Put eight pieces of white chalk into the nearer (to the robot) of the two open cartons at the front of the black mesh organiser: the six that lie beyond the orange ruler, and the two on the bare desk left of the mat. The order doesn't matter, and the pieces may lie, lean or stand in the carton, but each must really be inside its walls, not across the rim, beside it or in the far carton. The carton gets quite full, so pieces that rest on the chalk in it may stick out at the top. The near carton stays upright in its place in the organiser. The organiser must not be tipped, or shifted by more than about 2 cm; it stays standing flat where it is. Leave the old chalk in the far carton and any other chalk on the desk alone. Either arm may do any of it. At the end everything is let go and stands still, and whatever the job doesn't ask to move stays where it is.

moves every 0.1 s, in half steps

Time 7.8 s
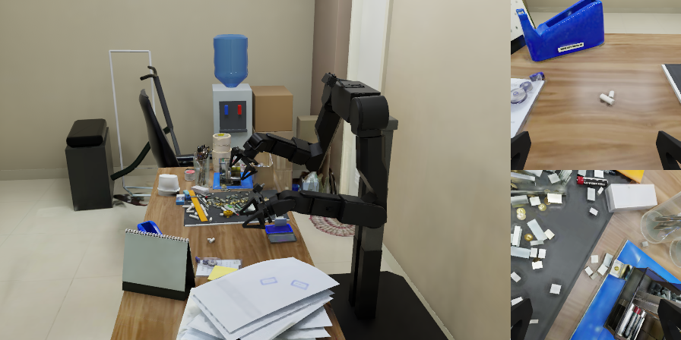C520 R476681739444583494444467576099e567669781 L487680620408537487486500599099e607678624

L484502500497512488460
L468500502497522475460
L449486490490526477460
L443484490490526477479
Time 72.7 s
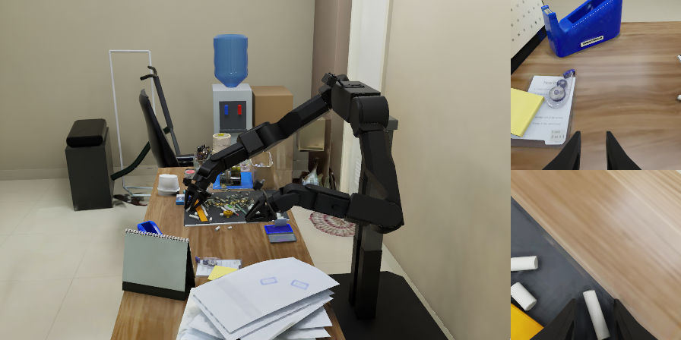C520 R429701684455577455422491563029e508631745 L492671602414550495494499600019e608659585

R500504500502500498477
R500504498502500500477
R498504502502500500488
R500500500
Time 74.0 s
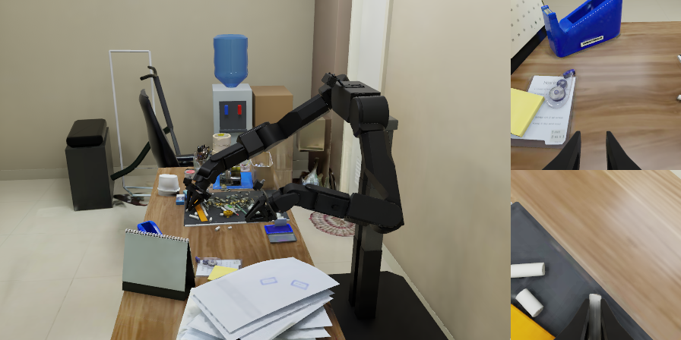C520 R429701683455576453422491561008e508631745 L492671602414550495494499600019e608659585

R480438498
R484412496
R489422489491498507500
R486454502493500507500
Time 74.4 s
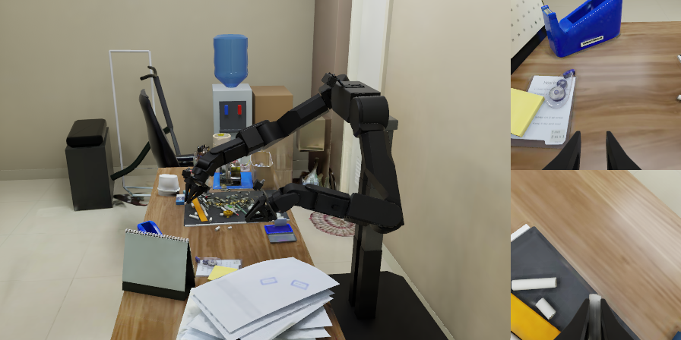C520 R428692680455576453421490560008e507630748 L492671602414550495494499600019e608659585

R489482511
R489486513
R489486513
R489486513
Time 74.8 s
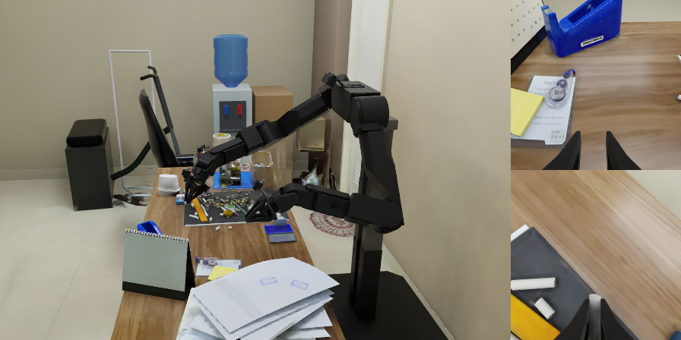C520 R428691681454576453421490561008e507630748 L492671602414550495494499600019e608659585

R491486511
R493488505
R496490498
R498494498
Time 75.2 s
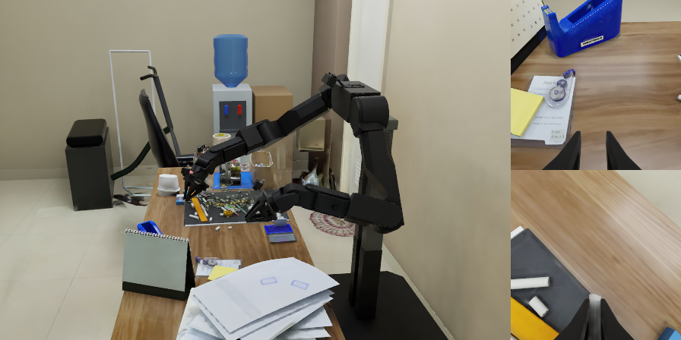C520 R427690682453575453422490561009e507629750 L492671602414550495494499600019e608659585

hold
hold
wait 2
R516484518502494500500
R532468536506488499500
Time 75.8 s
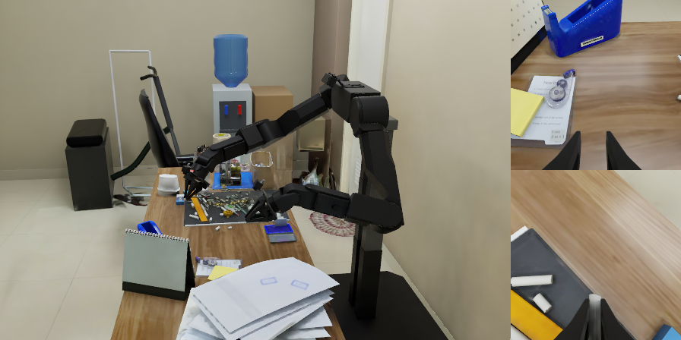C520 R428686684455576453420489560009e508629753 L492671602414550495494499600019e608659585

R543464551506486501500
R551480552506486499500
R560484541504482496500
R555484544504482496500
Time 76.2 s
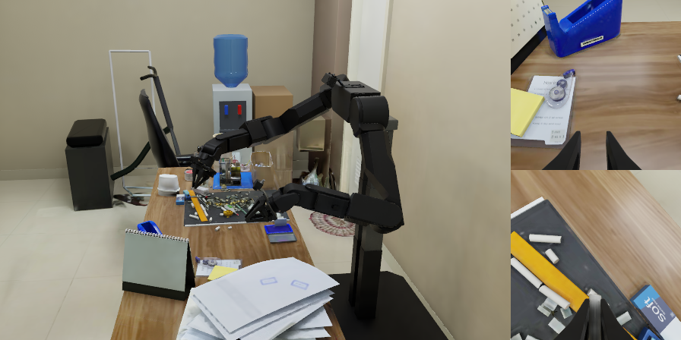C520 R435680693459578453416488552009e511629767 L492671602414550495494499600020e608659585

R550486554506484499500
R550494560506486497500
R536506536504490496500
R534506534504490496500
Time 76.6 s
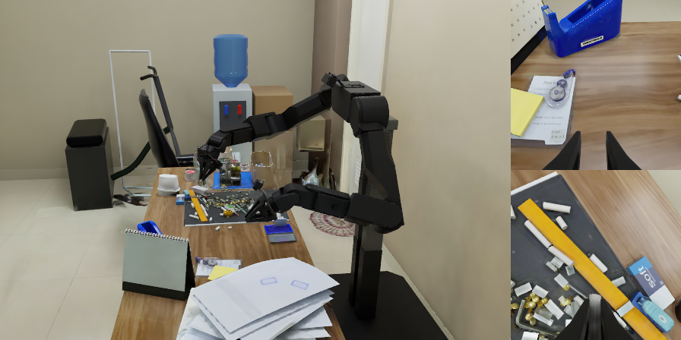C520 R442676704465580452411487543009e515627781 L492671602414550495494499600020e608659585

R544506543506488497500
R549504564506486497500
R533512552506494497500
R531512544506494497500e525506533
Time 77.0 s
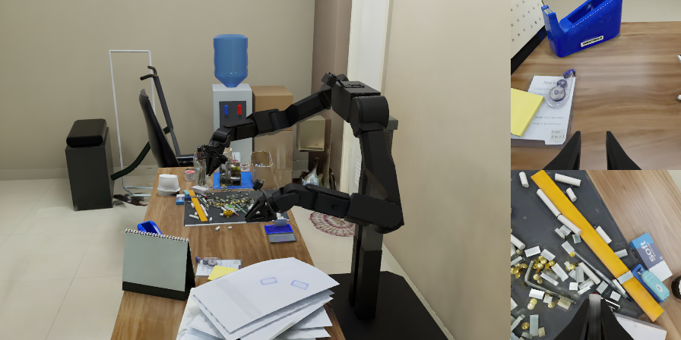C520 R448674714468582453408486537009e520625790 L492671602414550495494499600020e608659585

R546506541507486495500
R552504558506484497500
R528508553506494497500
R531510548506494497500
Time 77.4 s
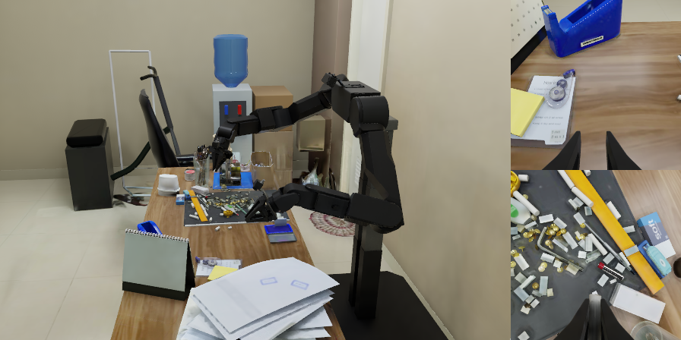C520 R454673724473584454405486529009e524622797 L492671602414550495494499600020e608659585

R544508541505488494500
R552504560507486495500
R530510554506494497500
R533512546506492497500
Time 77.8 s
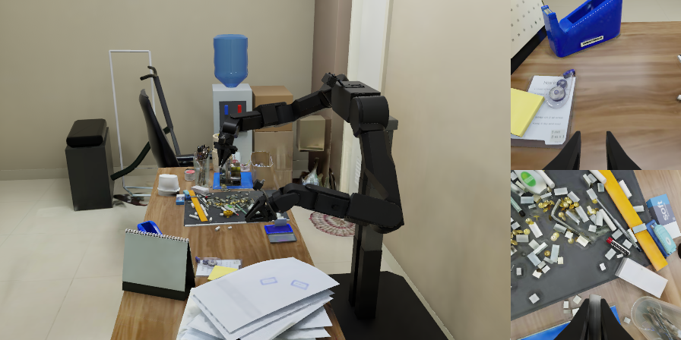C520 R460671733477586455403486522009e529619804 L492671602414550495494499600020e608659585

R546510543507486495500
R552508562509486495500
R533512552507494495500
R531512546507492495500
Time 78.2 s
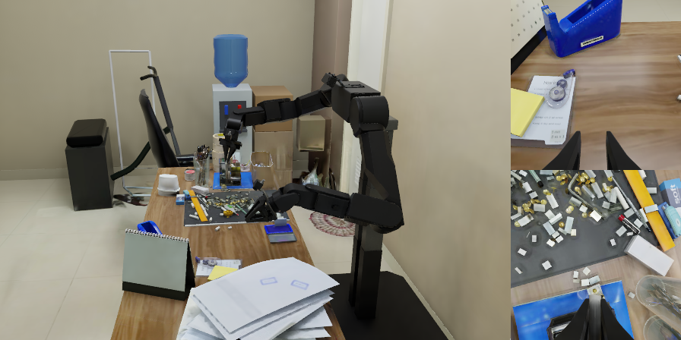C520 R466669743481588456402486514009e533615810 L492671602414550495494499600020e608659585

R543512547507486495500
R545508567509488495500
R528512555509496495500
R521516551509494495500
